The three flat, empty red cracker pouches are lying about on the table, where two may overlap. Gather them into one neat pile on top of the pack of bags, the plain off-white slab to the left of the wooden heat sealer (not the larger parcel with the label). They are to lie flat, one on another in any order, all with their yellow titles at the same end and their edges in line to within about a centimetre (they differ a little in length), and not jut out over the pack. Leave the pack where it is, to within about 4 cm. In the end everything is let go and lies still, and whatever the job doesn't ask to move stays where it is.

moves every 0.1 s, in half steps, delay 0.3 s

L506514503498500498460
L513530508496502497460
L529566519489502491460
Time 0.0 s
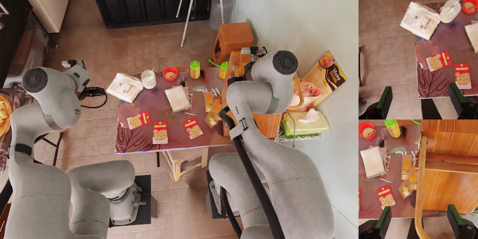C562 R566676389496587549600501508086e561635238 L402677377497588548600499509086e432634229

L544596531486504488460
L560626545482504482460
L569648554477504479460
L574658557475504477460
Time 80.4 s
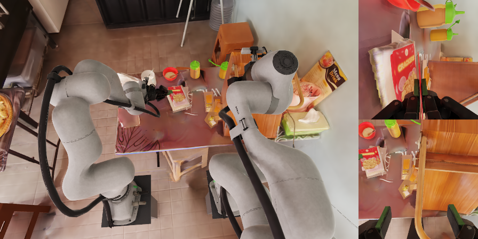C562 R566676389496587549600501508086e561635238 L483759439585535539533406512002e411638353

L505524511500502500512
L507520511502502502509
L507516511
L507516511
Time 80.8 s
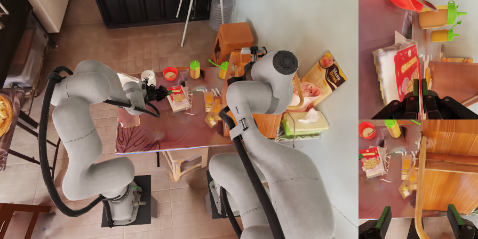C562 R566676389496587549600501508086e561635238 L483761440585535539533406513008e411639354

L505516511
L503516510
L503514506
L501510504
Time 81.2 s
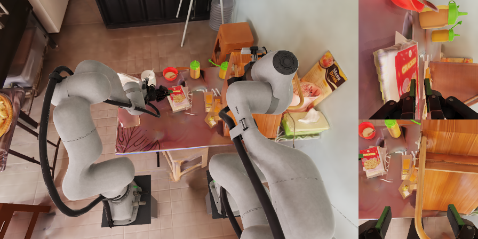C562 R566676389496587549600501508086e561635238 L483761440585535539533406513013e411639354

L500506500
hold
hold
L500492498
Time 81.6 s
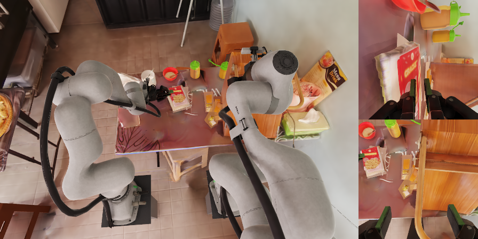C562 R566676389496587549600501508086e561635238 L484763441586535538533406512013e411641356

L502486498
L500490498498500502500
L498494496497500504500
L495498495497500506500
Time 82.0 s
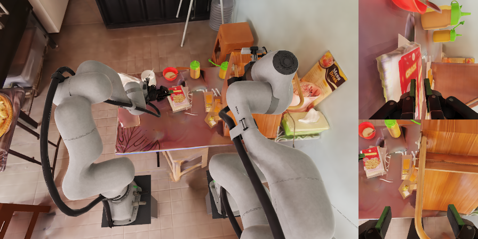C562 R566676389496587549600501508086e561635238 L484763441585535538534406511013e411642356

L495500495495500507500
L497500494495500507500
L497498494495498507500
L498496496495498505500
L498492496
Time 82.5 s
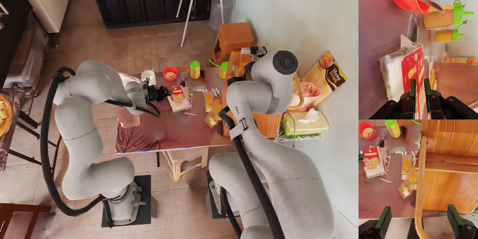C562 R566676389496587549600501508086e561635238 L483765441585538538536408511013e411642356

L498490496
L498490496
L498490496
L497490494
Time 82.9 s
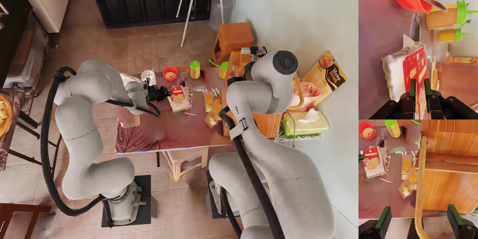C562 R566676389496587549600501508086e561635238 L483765441584540538539408511013e412641356

L499492494
L499494492
L499498492
L499500494
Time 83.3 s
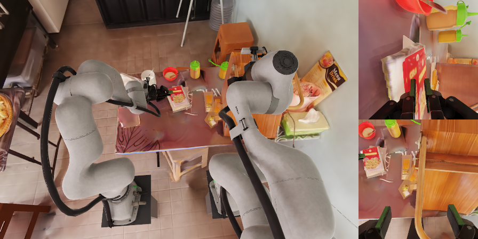C562 R566676389496587549600501508086e561635238 L483765442583540538539409513013e412641356

hold
hold
hold
hold
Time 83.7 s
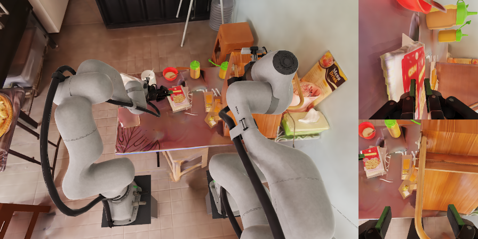C562 R566676389496587549600501508086e561635238 L483764441583541537539409514013e413640355

hold
L492500499
L481500494
L468500490
L462498487
L460490483
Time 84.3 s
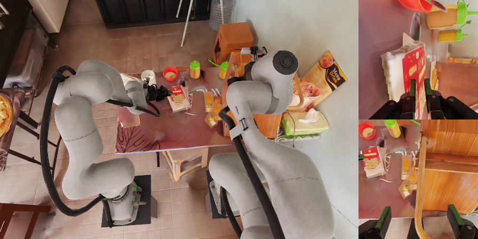C562 R566676389496587549600501508086e561635238 L482764441583541538539409514013e413640355

L460482483501502496500
L455460480503502494500
L451442478501502494500
L458438475501502494540
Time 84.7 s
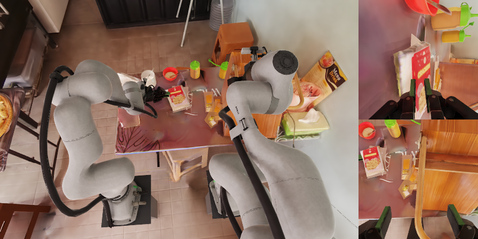C562 R566676389496587549600501508086e561635238 L477765440582543538541410515013e412638354

L466442472501502496540
L465438460501502496540
L461432451501502496535
L452422444499502494540
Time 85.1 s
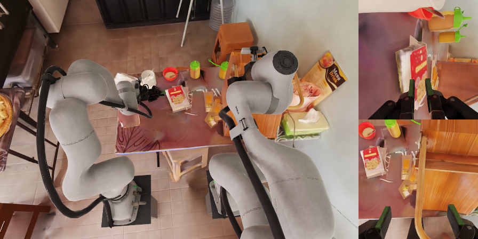C562 R566676389496587549600501508086e561635238 L470760438582542538540409514021e410634350

L446416440499502496540
L453426448499502496533
L464438454501502496523
L482460466501502496514
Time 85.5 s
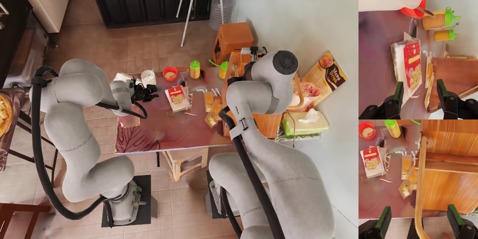C562 R566676389496587549600501508086e561635238 L465752433582542538540409514058e409627342

L493478477501504496505
L500488486
L501492492
L501492496
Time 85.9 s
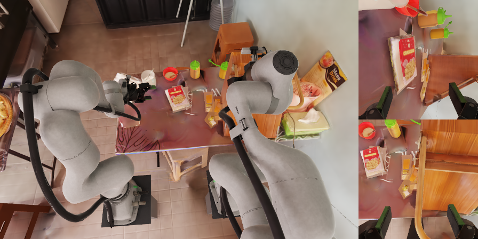C562 R566676389496587549600501508086e561635238 L459744428582542539540409514086e410621334

L500492498
L500494498
hold
hold
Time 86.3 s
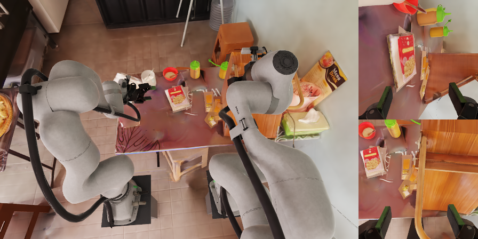C562 R566676389496587549600501508086e561635238 L459743427583542538540409513085e411620333

hold
L504502501
hold
hold
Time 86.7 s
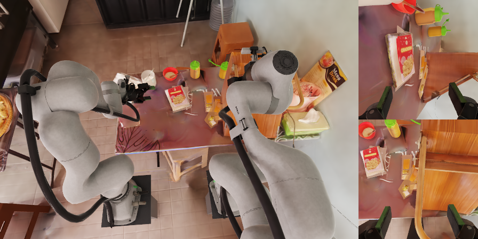C562 R566676389496587549600501508086e561635238 L458743426584540537538409513085e410620333

hold
L498504502
L498504502
hold
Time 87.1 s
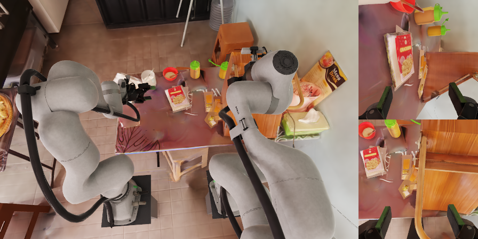C562 R566676389496587549600501508086e561635238 L459742426584540537538408513085e410620333

hold
hold
hold
hold
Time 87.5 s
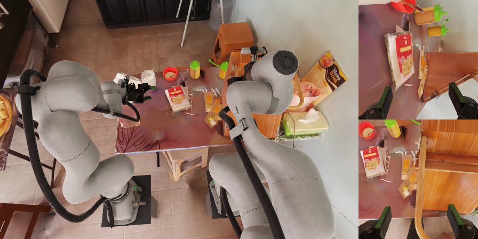C562 R566676389496587549600501508086e561635238 L459743426584540537538408513085e410620333

hold
hold
hold
hold
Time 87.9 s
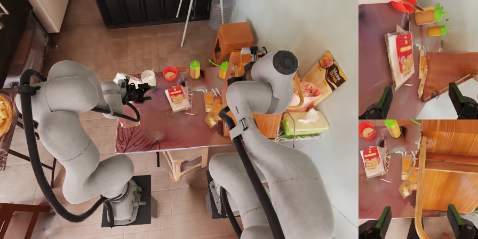C562 R566676389496587549600501508086e561635238 L459743426584540537538408513085e410620333

hold
hold
hold
hold
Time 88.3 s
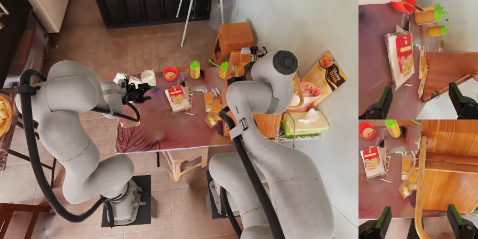C562 R566676389496587549600501508086e561635238 L459743426584540537538408513085e410620333

done
